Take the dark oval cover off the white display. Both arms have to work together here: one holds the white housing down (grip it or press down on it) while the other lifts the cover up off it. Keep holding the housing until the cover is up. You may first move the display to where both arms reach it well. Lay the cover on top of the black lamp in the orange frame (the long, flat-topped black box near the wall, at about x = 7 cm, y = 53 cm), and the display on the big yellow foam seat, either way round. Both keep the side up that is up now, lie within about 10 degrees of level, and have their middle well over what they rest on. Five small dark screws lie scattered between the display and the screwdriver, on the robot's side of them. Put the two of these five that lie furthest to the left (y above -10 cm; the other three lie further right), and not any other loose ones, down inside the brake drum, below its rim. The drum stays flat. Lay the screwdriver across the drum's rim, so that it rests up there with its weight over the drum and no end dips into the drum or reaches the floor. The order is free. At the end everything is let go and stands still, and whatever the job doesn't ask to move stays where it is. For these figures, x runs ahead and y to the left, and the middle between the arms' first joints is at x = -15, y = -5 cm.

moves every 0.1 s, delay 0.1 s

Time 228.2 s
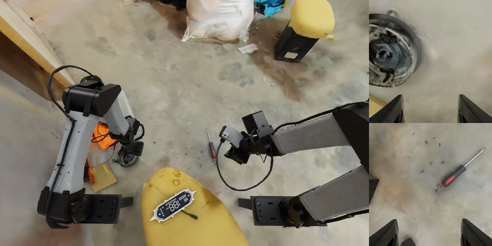C567 R547665290466593515554507584057 L437719298498600493599501485047

R517512528501520496500 L541506505503513496500
R518514527501521496500 L541506504503513495495
R519515530502522496500 L542506504503514495495
R518515528502520496500 L538506502502513496500
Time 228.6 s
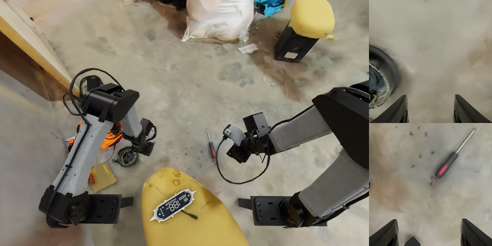C567 R552671292473595516568507573057 L450721301499600497595500469040

R519516527501520496500 L541506503503515496495
R520516528502521496500 L541506503502516496495
R519515528502520496500 L538505501502515497500
R520516527501521495500 L540506501502516497495
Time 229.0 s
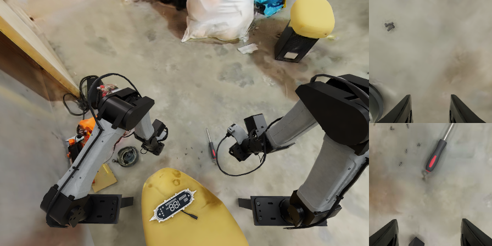C567 R557679294480597516580506560057 L463723304502600502589499454034

R521518528502521495500 L541506500502517497495
R520516529503520495500 L537506500502516497500
R522518527502521495500 L538506500502516497495
R522519527501522495500 L539508501502517497495
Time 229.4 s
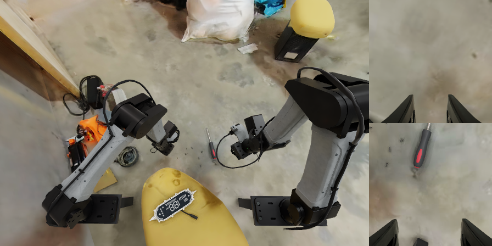C567 R562686296487598515589505545057 L475725305505600505580499440029

R519514526502519495500 L531507500501514498500
R518512525503517495500 L529508498501511498500
R518512525503516495500 L528509497500509498500
R517511524503515496500 L528512495500508499500
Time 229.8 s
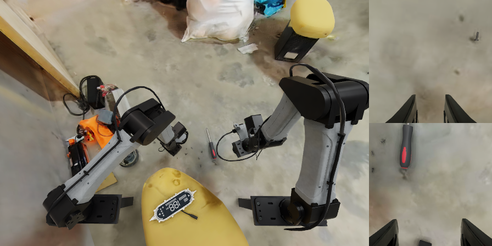C567 R567692298493599512595503531057 L485728306507600506571499430025

R515508523504513496500 L529513494500507499500
R511503521504510497500 L527514494500505499500
R508500520505507497500 L524515494
R507498521505506498500 L517511495
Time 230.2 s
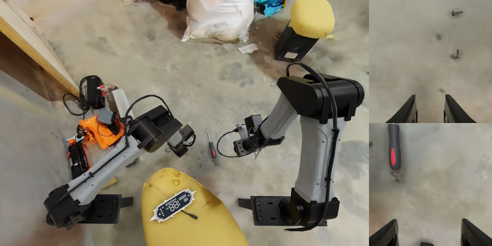C567 R569695299496599511597501523057 L494732306508600506566499425025

R506498520505505498500 L514509495
R506498520505504498500 L513508496
R506498518505504498500 L513508496
R506498519505504498500 L512507495
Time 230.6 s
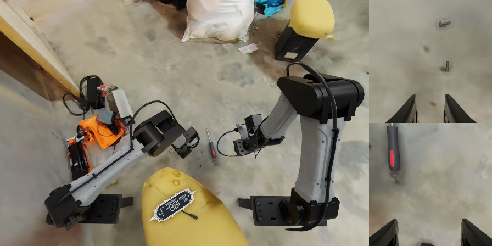C567 R569695300497599511598501522057 L498736305508600506565499424025

R506498518505504498500 L509505495
R506498518505504498500 L508504496
R506498518505504498500 L508505496
R506498518505504498500 L509506496
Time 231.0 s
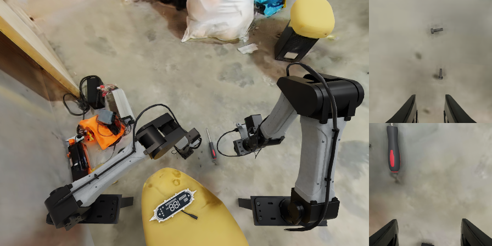C567 R569695300497599511598501522057 L501738304508600506565499424025

R506498518505504498500 L509505495
R505498516504503498500 L506503496
R504498510502502499500 L504501497
R502499505 L503501498
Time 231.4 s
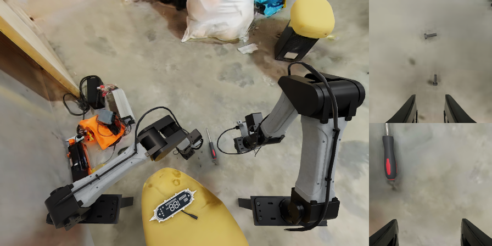C567 R571695303498599515598499519057 L502739304508600505565499424025

R501499503 L503501498
R500499503 L503501498
R500499503 L502501497
R500499503 L502501497
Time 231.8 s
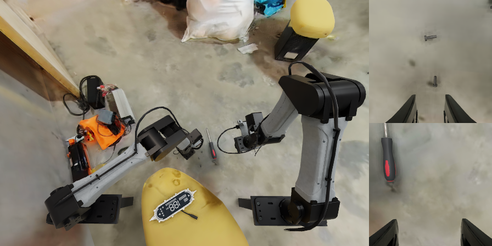C567 R571695304499599515598499519057 L503739304508600506565499424025

R500499502 L502501497
L502501497
L502501497
L502501497
L502500497
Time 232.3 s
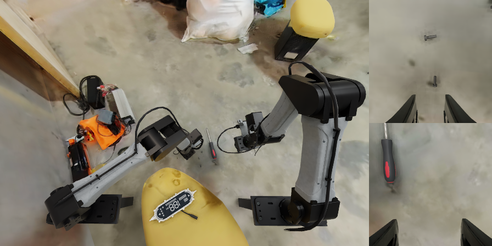C567 R571695304499599515598499519057 L503739304508600505566499424025

L501500498
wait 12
L501505500
L502510500
L503515501
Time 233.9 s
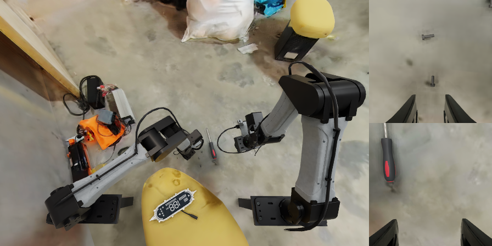C567 R571695304499599515598499518057 L503740303508600505566499425025

L504516501
L504513501
L504510501
L504508502
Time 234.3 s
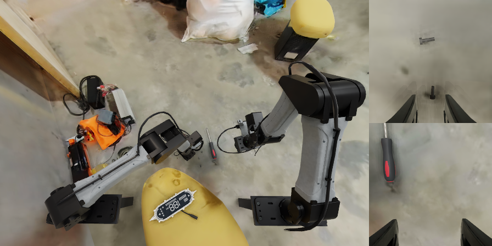C567 R571695304499599515598499518057 L503745303508600505566499425025

L504508501
L503505501
L501505500
L501505500
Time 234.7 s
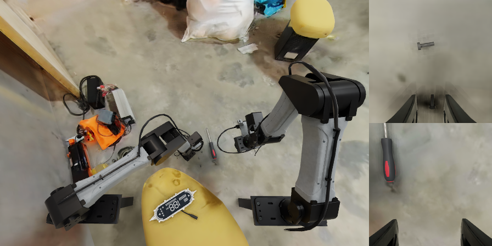C567 R571695304499599515598499518057 L503747303508600505566499425025

L499506498
L498506497499500501500
L498505498
L498505498
